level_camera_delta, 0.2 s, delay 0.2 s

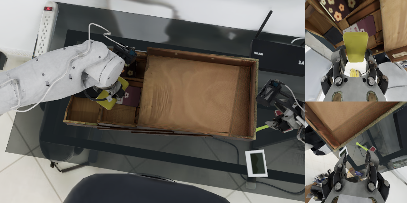R 363 875 170, -27 95 13, 63 7 77, 56. L -128 909 257, 0 100 0, 83 0 -56, 55. Camera 1068, 0 97 24, 100 0 0

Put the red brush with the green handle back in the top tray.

R571552533489536487501 L618492487501503499460
